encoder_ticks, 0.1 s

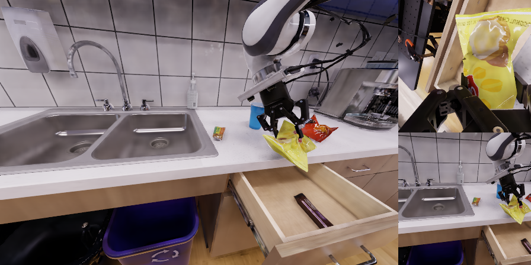R joints 10 35 -2 -93 -4 91 74, 507 54 268, -58 -18 -79, 72 35 -61, 55. Camera 250 407 441, 86 -23 -46, -24 -97 5
2161,2449,2031,986,1999,3086,2893,55

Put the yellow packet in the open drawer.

2169,2284,2035,730,1870,3241,2749,55
